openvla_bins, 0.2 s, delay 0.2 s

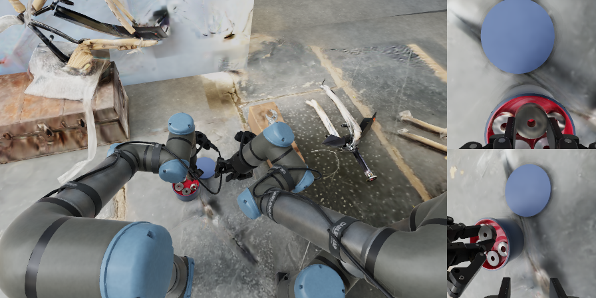R -3 98 934, -51 44 74, 86 34 38, 42. L -130 101 1006, -1 56 83, 78 52 -34, 34. Camera 987, 1 -56 -83

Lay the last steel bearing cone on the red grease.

128 128 128 128 128 128 121 128 134 139 128 128 128 50
